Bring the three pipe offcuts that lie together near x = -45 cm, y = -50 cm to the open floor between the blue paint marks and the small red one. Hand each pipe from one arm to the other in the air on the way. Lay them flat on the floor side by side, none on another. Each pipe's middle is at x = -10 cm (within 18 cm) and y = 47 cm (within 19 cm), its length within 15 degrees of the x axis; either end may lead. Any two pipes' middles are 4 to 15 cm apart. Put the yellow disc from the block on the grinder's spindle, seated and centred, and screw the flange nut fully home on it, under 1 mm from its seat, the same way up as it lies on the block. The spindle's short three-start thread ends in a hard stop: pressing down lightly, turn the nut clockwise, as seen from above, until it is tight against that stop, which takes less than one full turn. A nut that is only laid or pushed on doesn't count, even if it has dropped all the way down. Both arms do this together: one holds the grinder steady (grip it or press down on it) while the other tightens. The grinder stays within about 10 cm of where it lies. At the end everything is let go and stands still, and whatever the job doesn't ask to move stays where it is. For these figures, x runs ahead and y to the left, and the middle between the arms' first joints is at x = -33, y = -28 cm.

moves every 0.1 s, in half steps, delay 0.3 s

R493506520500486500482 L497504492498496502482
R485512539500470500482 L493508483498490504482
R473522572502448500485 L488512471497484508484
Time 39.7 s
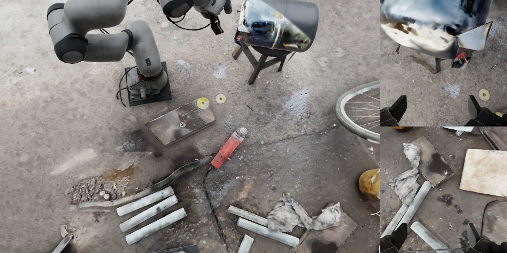C577 R582763155544589508517500401089e433710143 L533763429543590508514502401089e390709385

R466526588500434500495 L484514467497480510495
R463530602502426502500 L481520461495476512500
R463530602500424502500 L479522452493472512500
R461532602500422502500 L478524444493468514500
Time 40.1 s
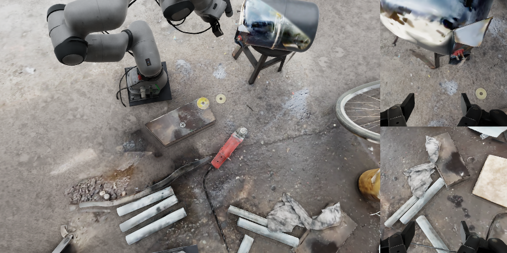C577 R578766166540589519545499411070e434713133 L531765425539592510522501403071e390710383

R461534602500422502500 L476524442493466516500
R455536593500424502500 L482526441493466516500
R452536587500424502500 L488526437493468516500
R441540576500424502500 L494528435493468514500
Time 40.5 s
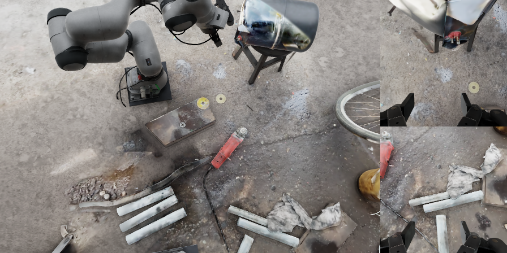C577 R569773188523590537587498451070e445713115 L526770415527595512543499410071e391711379

R435544570500422504500 L496524438493468512500
R422552559498422504500 L500522442494466506500
R414556552496424504500 L504522442494464504500
R403562539494430506500 L506524440494464502500
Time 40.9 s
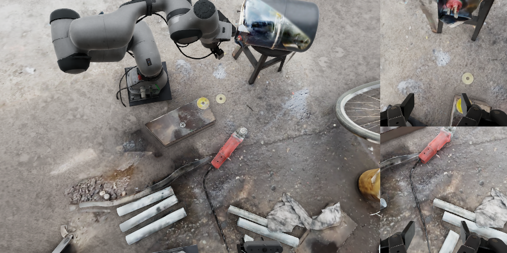C577 R557782206497591542600499509070e465707105 L523776402514598512564500424071e395708375

R398566531492432505500 L508526438494464504500
R394568521492434503500 L510526437494464504500
R393566515492438503500 L513526435494464504500
R393568505494442504500 L515524435494464502500
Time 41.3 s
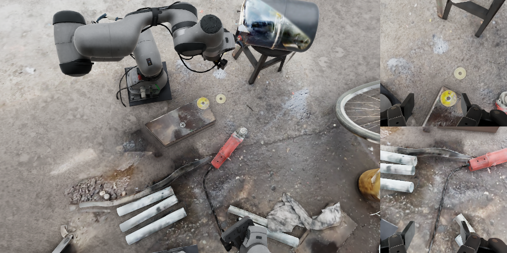C577 R537795216473592530579503562070e484702104 L524781389509599510583498444071e399707372

R394568501494444504500 L517526435494464502500
R392568501494446504500 L517528433494464502500
R390566500494446504500 L517528433494464504500
R390566500494446504500 L515526435494466502500
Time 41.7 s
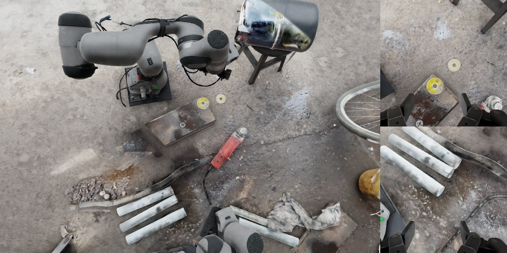C577 R513810217462592508541509591070e500696111 L526787376505600507595498469071e404704369

R390568500494446504500 L516524437496466502500e530498474
R392568503494446504500 L514522445496470502500e526500476
R391568505492446501500 L513520451496476502500
R408556504494456502500 L509516463496480502500
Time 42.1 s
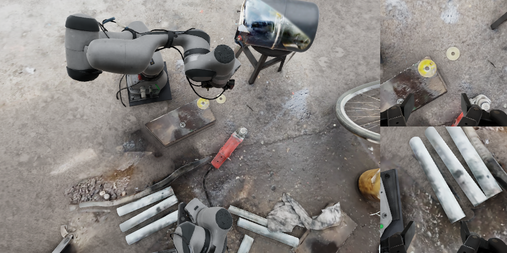C577 R489824216461591486499515599070e510689131 L529792362502600503600498496071e410702365

R423546505496464502500 L506514468498484502500
R456526503498478504500 L505508480498490502500
R476514502498490504500 L507504488498494500500
R492504501 L504502494
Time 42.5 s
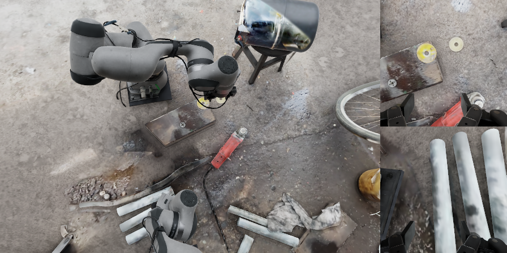C577 R468837215470590468462519591070e503683163 L531796353500600501599500514071e414702362

L500502496
hold
hold
hold
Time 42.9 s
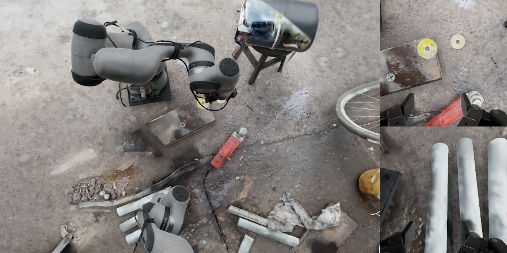C577 R463840215470589465455520587070e495684170 L532797351500600500598500518071e415702361

R505520490496502498489
R507542480494504496489
R507560478496502496491
R501560484
R495554486
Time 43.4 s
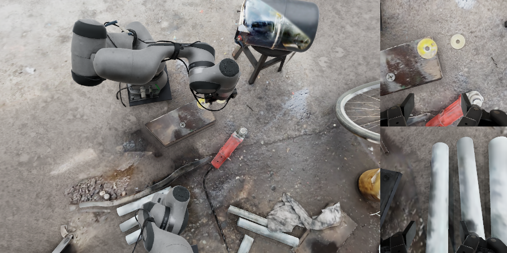C577 R464842214470588464457522587064e493684172 L532797351500600500598500518071e415702361

R497556486
R497546490
R496536494
R496516500500502502460
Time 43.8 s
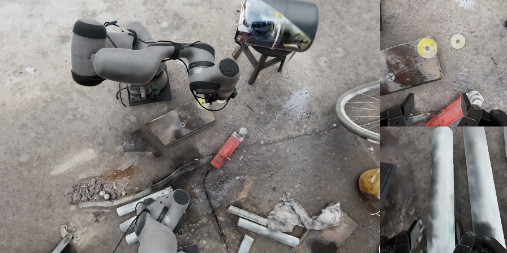C577 R464854210472588463457523587059e479689183 L532797350500600500598500518071e415702361

R500506500500500500460
R500502500500500500460
R500500498500500500460
R500500498500500500460
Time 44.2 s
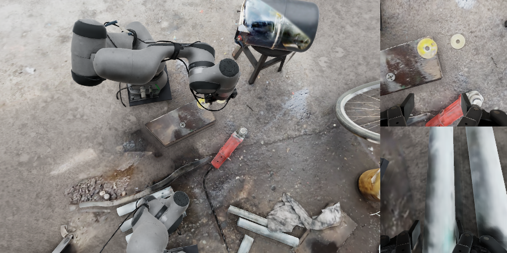C577 R464860208471588463458523588052e471693189 L532797350500600500598500518071e415702361

R500500498500500500460
R502478502
R506454506
R511410517
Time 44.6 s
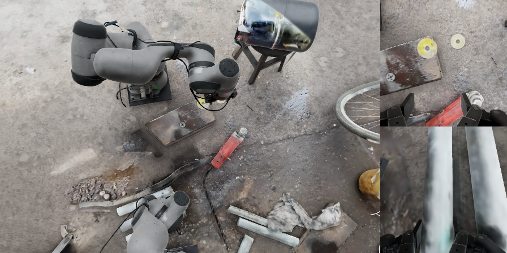C577 R464861208471588463457523588047e472692188 L532797350500600500598500518071e415702361

R515386521
R527384540498504500490
R540396559498508500490
R556430586500530496490
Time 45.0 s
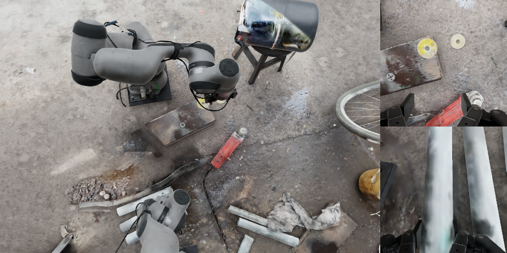C577 R465849211471589463457522588047e484687179 L532797350500600500598500518071e415702361

R557452600504550496490
R561472604508550497490
R557480606506546496490
R556484612504546496490
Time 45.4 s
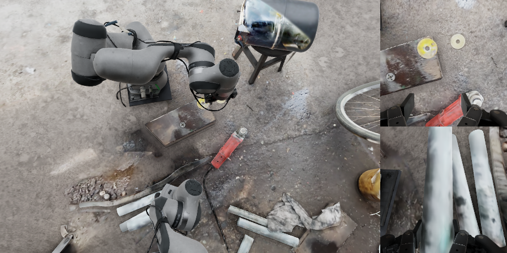C577 R474830226466589470474522594047e502683164 L532797350500600500598500518071e415702361

R556486614506546498490
R558482612506546498490
R560480612506548498490
R558482614506546496490
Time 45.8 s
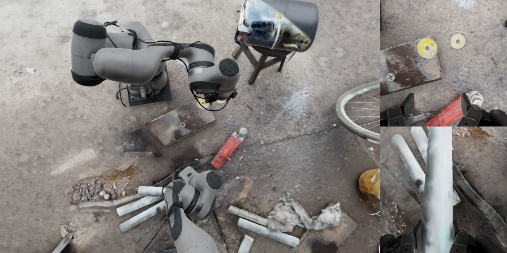C577 R488826249461591488511517598047e500684170 L532797350500600500598500518071e415702361

R558482614506546496490
R558482612506546498490
R558480614508548499490
R562482617508548497490
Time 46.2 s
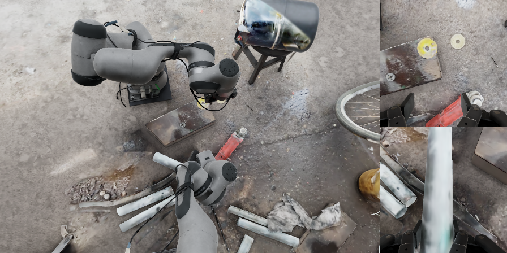C577 R501822273463593507545512588047e495686180 L532797350500600500598500518071e415702361

R558482616506546496490
R558482616506546496490
R562480617508546497490
R562480615508546497490
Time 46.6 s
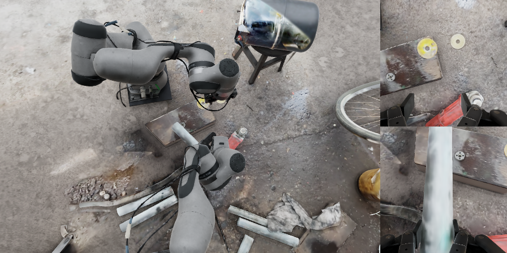C577 R514819297471593524574506566047e490691192 L532797350500600500598500518071e415702361

R558480612506546498490
R550484594506538498490
R537486575504528498490
R523488544504516498490
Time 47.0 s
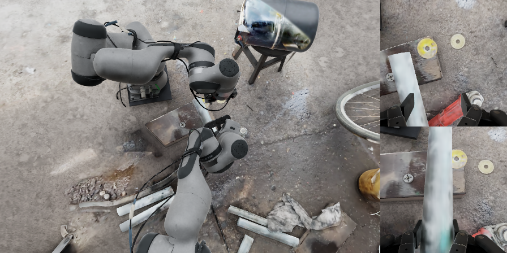C577 R527816320484592537593502536047e487699205 L532797350500600500598500518071e415702361

R514488527502508498490
R505492508
R504492504
R502492502
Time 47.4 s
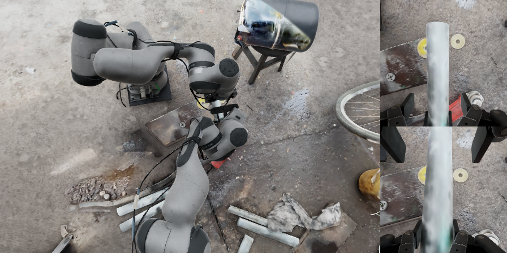C577 R534815333492591541598500519047e486706213 L532797350500600500598500518071e415702361

R502492502
R502492502
R502492502
R502494502
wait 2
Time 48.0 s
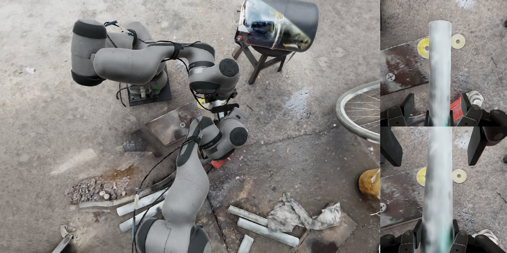C577 R534814334493591541598500518047e486707213 L532797350500600500598500518071e415702361

hold
L500524500
L502548500
L504570500
L506572500
L504558500
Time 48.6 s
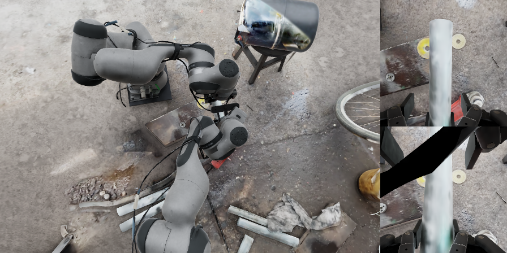C577 R535814334493591541598500518047e486706213 L531798350500600500598500518071e415702361

L504542500
L502518498500502500460
L502508498500502500460
L502500500500500500460
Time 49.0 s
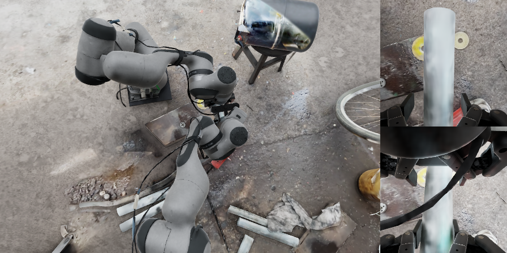C577 R535814334493591541598500518047e486706213 L532813351500600500598500518071e421699360

L502500500500500500460
L502500500500500500460
L500502500500500500460
L500502500500500500460
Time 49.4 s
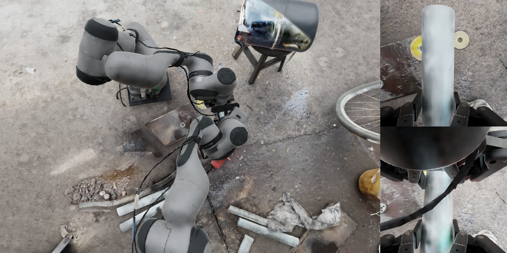C577 R535814334493591541598500518047e486706213 L532815350500600500599500517048e422699360

R500500500500500500529 L500500500500500500460
R500498500500500500529
R503482486500500500529
R504470470500500500521
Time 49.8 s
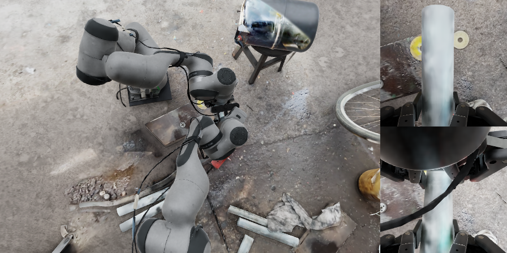C577 R535814334493591541598500518047e486706212 L532815350500600500599500517047e423699360

R500448444500500502511 L498496522
R497436428 L493494548
R472464410498480500495 L482492587500498500490
R449498402498460498495 L477490607
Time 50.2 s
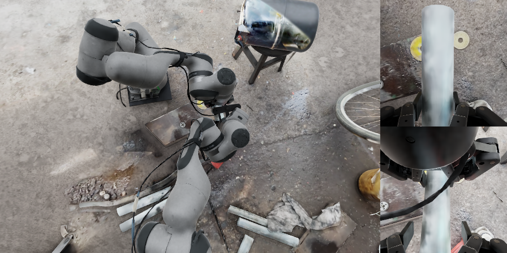C577 R536808331493590542598500518074e487702208 L532815351500600500599500517047e422699360

R432532403498454500500 L474490620500498500490
R430538411500454500500 L472492622500496502490
R428542415502454500500 L471494624500492500490
R430544415502454500500 L471496626500488500490
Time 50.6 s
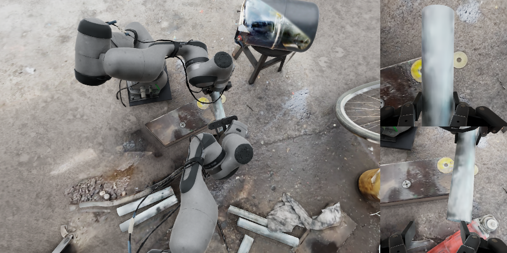C577 R528802313485591539593500537070e491691192 L529814370500600500598500519047e418700360

R428544413500454500500 L469500626500476500490
R428542415500454500500 L469504624500464502490
R428542413500452500500 L469506624502462500490
R428542413500454500500 L467508624502462500490e568490479
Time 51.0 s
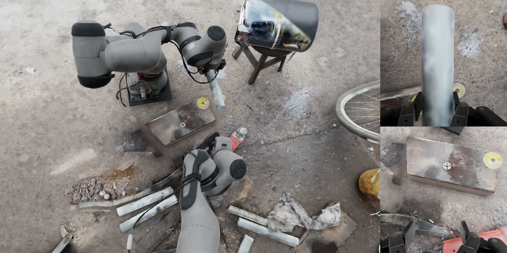C577 R513811294472591531574500567070e495687181 L523813396500600500596500528047e418702359

R430540413500454500500 L468516622500462500490e586476498
R428540413500454500500 L470522622498464502490
R428542413500454500500 L472530622500462502490
R430542413500454500500 L474534620500458500490
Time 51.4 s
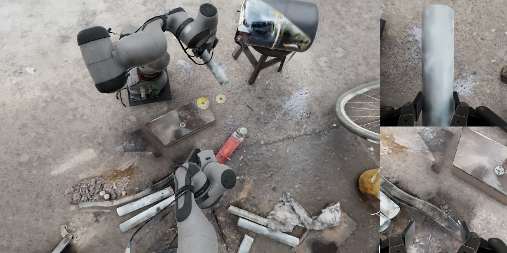C577 R497820276463591519546500589070e497685175 L516815423500600500583499556047e429700356

R430542415500454500500 L474540616500456500490
R430540415500454500500 L472546614500458502490
R430540415500454500500 L474550614500458502490
R430540415502454500500 L476552615500458500490
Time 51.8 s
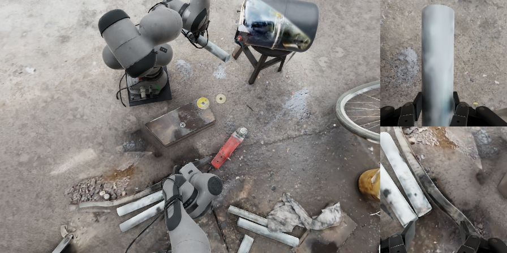C577 R482828258458591505512500599070e496684172 L509821449501600500561500579047e451691367

R431542419502456500500 L474554614500458500490
R433542421500458500500 L476554615500458502490
R448534438500466500500 L476552615500458502490
R461526453500476500500 L478552615502458502490
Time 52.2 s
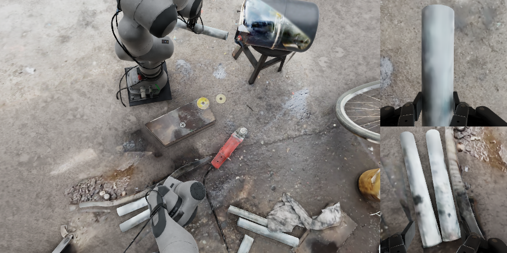C577 R467836240459591490476500597070e493684172 L502832473501600499531500595047e463685398

R480514473502486500500 L479550603502462502490e439546634
R489510483500492500500 L480546591500468502490e467546602
R498504494 L492526556500480502490
R500504496 L498510528502490502490
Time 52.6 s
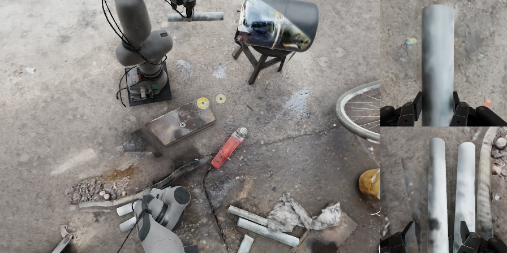C577 R457843228463591481455500589070e488685175 L496842496501600499500501600047e453688431

L502502504
hold
hold
L504502498
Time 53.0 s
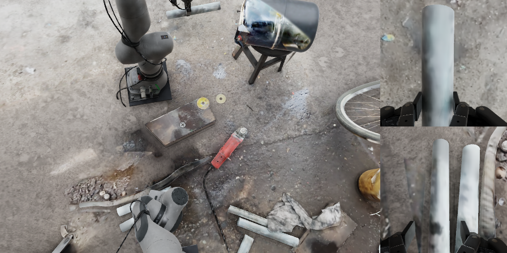C577 R456843227463591480453500588070e487685175 L494847507500600500486500599047e449694444

L504502498
hold
hold
hold
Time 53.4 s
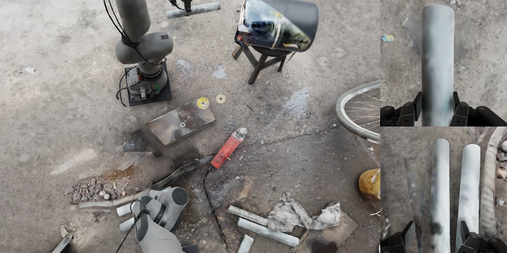C577 R456843226463591480453500588070e487685175 L494848507500600500486500599047e449694444

hold
R501518492500500500493 L500524500
R501538486500500500493 L500548500
R503548488502500500495 L502560500
R498540498 L502552504
R492532503 L500530506
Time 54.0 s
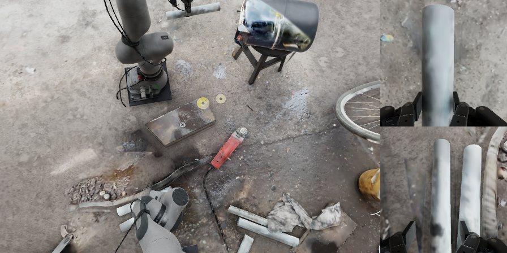C577 R456846225463590479453500588066e486686177 L494850506500600500486500599047e449696446

R494532500 L500520504
R498528500 L500514502e520506507
R498518502 L500516502e522506506
R498508504 L502510500500500500514
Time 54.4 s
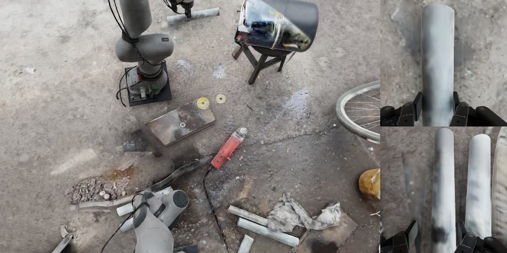C577 R455854224462590480452500588063e479689185 L494860506500600500486500599047e450702454

R498510502 L502506500500500500509
R504508494 L500502502500500498509
R507504490
R509498487
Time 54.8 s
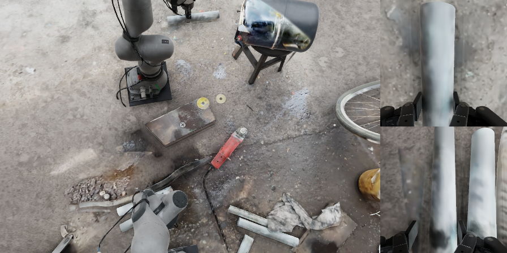C577 R455858223462590480452500588063e476691189 L494862507500600500486500599049e453703455

R511498483 L498502496
R509498487
R506500494 Le508498499
R497500508 Le510498497
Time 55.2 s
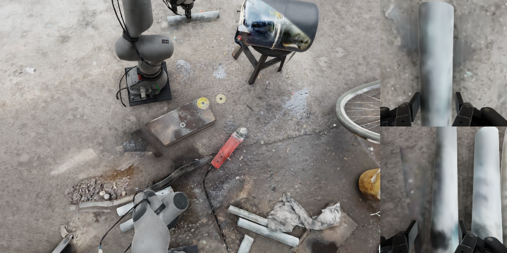C577 R456858222462590480453499588064e477692189 L494863507500600500486500599055e453703455

R493500518
R493500516
R498502504
hold
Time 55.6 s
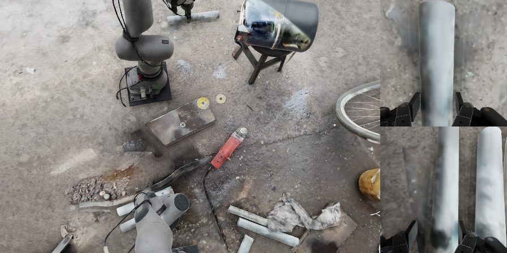C577 R456858222462590481453499588064e479691190 L494863507501600500486500599055e454703455

hold
hold
hold
hold
